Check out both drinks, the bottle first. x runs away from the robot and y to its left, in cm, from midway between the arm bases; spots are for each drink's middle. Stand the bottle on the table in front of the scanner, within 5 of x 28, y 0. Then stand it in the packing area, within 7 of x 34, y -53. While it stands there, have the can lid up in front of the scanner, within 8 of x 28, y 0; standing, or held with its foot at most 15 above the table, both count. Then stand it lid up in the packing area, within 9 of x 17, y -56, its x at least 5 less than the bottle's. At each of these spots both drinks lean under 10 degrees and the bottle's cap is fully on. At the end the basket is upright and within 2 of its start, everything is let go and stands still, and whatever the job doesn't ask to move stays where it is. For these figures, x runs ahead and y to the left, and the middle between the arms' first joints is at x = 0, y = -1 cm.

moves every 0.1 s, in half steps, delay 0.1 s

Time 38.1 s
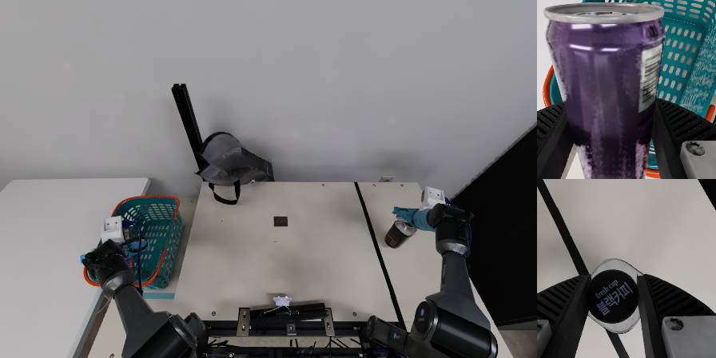C550 R625671347520586547590503456037 L379676327456576547589529536056

R578520521507518500490 L579502535513516501490
R565526520506514498490 L579504535514518500490
R553528519506510498490 L575504533513518501490
R536522516504506499490 L553504523510514500490
R523518511 L544504520508512501490
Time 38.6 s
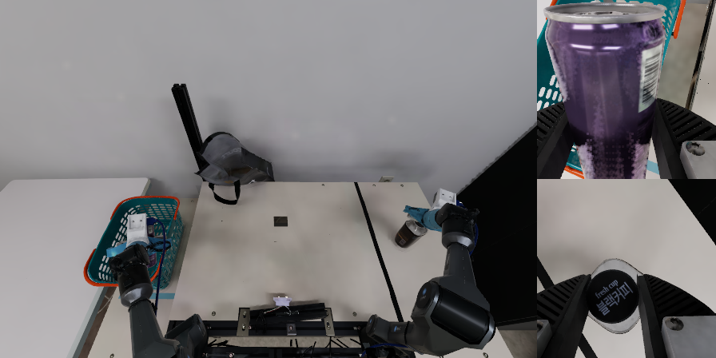C550 R638676349526585545585503447037 L395676334463571560593525528056

R514514510 L538504519508510501490
R510512510 L538504519507510500490
R509510509 L532504517506508501490
R507510507 L524504513506508501490
R506508508 L520504511503506500490
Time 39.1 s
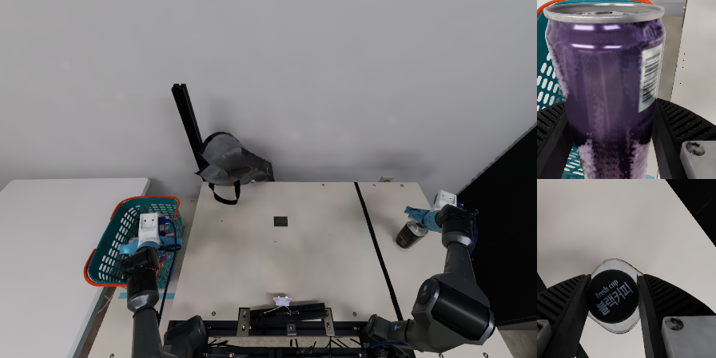C550 R640678349526585545584502446037 L403676338467567566594524523056

R507508510 L517506510503506500490
R507508510 L518504512503506500490
R507508510 L517506510503506500490
R506508508 L517504510503506500490
R506508508 L512504506
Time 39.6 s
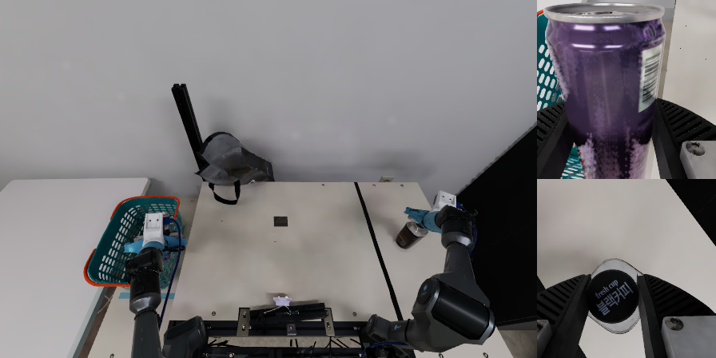C550 R640679349527585545584502446037 L407676340469565569595523520056

R506506508 L506504505
R505506507 L503504505
R505508507 L502506503
R505508507 L502506503
R505508507 L502506503
R505508507 L502506503
R505506507 L502506503
R505506507 L501506502
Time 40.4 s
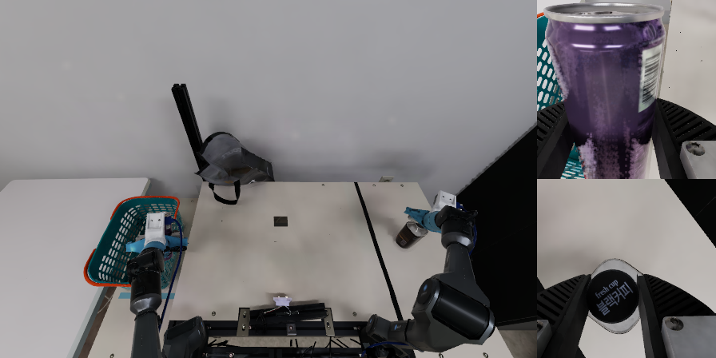C550 R640679350527585546584502446037 L408676340470565570595523519056

R502506503 L501506502
R502506503 L501506502
R502506503 L501504502
R501506504 L501504502
R501506504 L501504502
R502506503 L501504502
R501506504 L501504502
R500506503 L501504502
R502506503 L500504500
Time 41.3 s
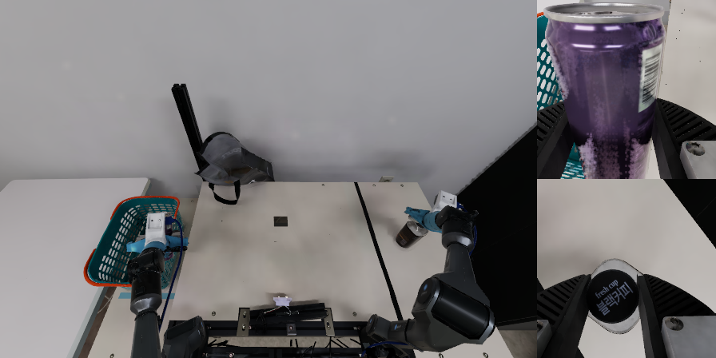C550 R640679350527585546584503446037 L408676341470565570595523519056

R501506504
R500506503 L498504501
R501506502501502502540 L528504515503510500490
R501506502501502502540 L554504528510520500490
R500506503501502502540 L574506536513526501490
R501502504501502502523 L579504539514528500490
R501500504500502500509 L582502540516528498490
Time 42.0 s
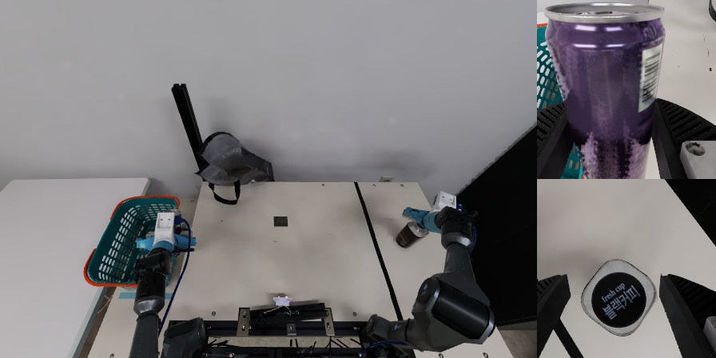C550 R640680350527585546584503446079 L417676345478561576597522510056

L579500539516528498490
R480480499500496500500 L582500540514528500490
R459462494500492500500 L584500539513528498490
R442446487500488500500 L585504538512526496490
R426446486500484500500 L585508533510526497490
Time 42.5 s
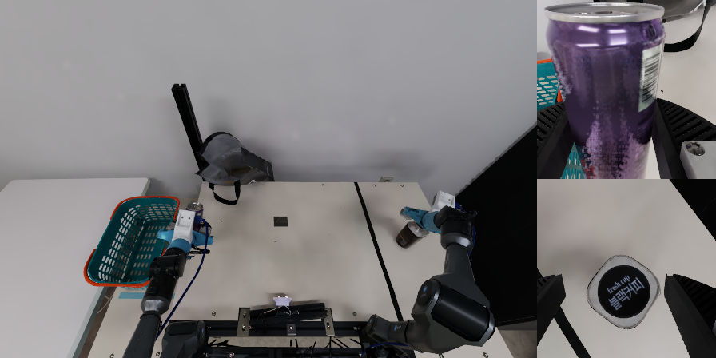C550 R637678349525585546585504447085 L434675353495552585598521493056

R419454486502480499500 L586510532510526497490
R413464488500478500500 L586510532510528497490
R408476484498476501500 L588510528510528497490
R407486483498476501500 L589510525512528499490
R406488481498474501500 L589510522510526497490
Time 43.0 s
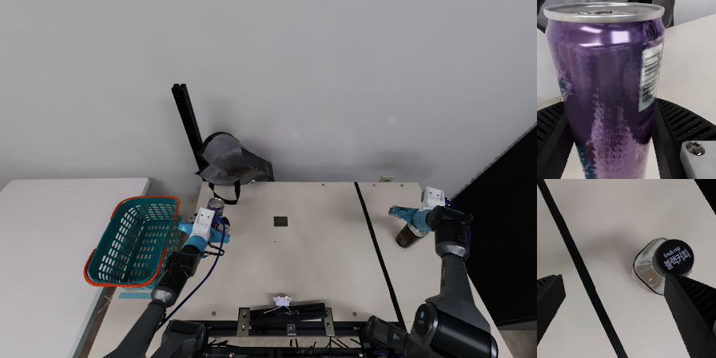C550 R622670348519584551591503459085 L452675359513544589595520476056

R407490483498474501500 L592510519509526499490
R407490483497472500500 L594512515509526499490
R407490483497472500500 L592512513509526499490
R406492481498470501500 L592514509509524496490
R407494480497470500500 L593516503509524496490
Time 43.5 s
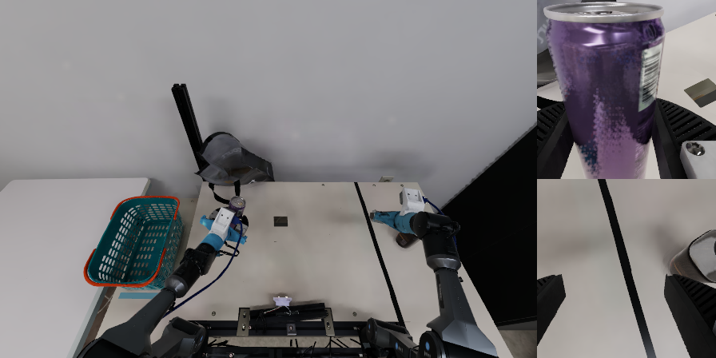C550 R603667346509584554598504478085 L471676362530537588589521460056

R410496480497470500500 L593516500509524496490
R410496480497468500500 L593518496509524496490
R415496480497468500500 L593520493509524496490
R415496480497468500500 L591522490509524496490
R412496479497468500500 L590526485509524496490
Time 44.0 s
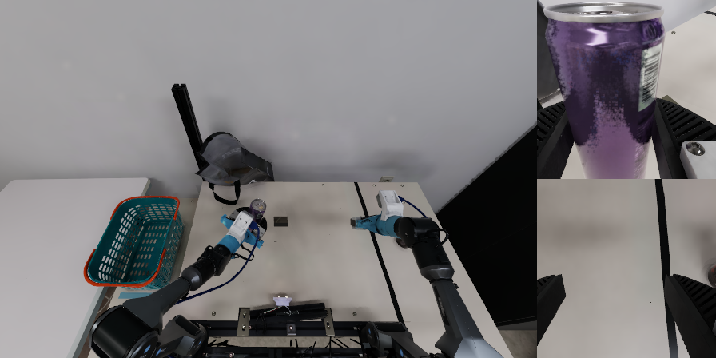C550 R585666344496584554600504501085 L490678362546530584582521447056

R412496479497466500500 L589528481509524496490
R415496480499468498500 L589528476508522494490
R415496480499468498500 L586534473510522493490
R415494480499468498500 L584540470510522493490
R421492482499470498500 L575542471508520494490
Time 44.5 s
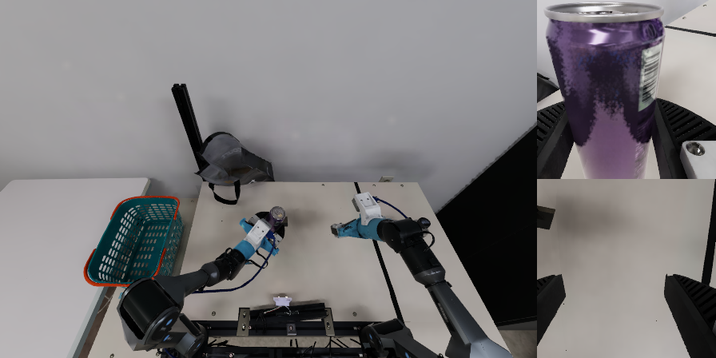C550 R567666341483584551597504525085 L508682358560522577574522437056

R448492488499480498500 L553530477507514495490
R455494492499482498500 L539530482505510497490
R459494494499484498500 L531530485505508497490
R459494494500484497500 L527534486503508498490
R462494495500486497500 L522532487500506497490
